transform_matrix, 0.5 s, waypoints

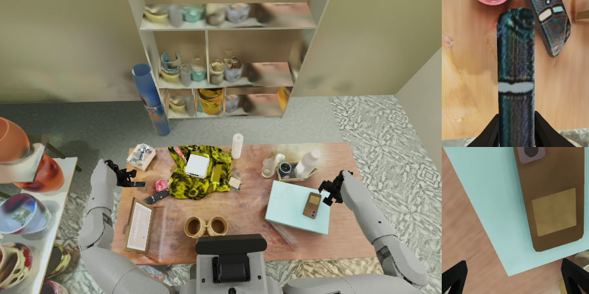R 457 -600 196, -14 0 -99, 65 75 -9, 88. L 601 569 117, -14 -30 -94, -99 -4 16, 31. Camera 80 36 1452, 50 -3 -87, -4 -100 1
right matrix: -0.745 0.653 -0.137 0.457 0.659 0.752 -0.004 -0.600 0.100 -0.093 -0.991 0.196; gripper: 0.088
left matrix: 0.086 -0.986 -0.141 0.601 -0.952 -0.040 -0.303 0.569 0.293 0.160 -0.943 0.117; gripper: 0.031

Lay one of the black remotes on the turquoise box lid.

right matrix: -0.665 0.733 -0.141 0.460 0.732 0.678 0.067 -0.629 0.145 -0.059 -0.988 0.213
left matrix: 0.087 -0.988 -0.130 0.606 -0.950 -0.043 -0.309 0.567 0.299 0.151 -0.942 0.123; gripper: 0.015
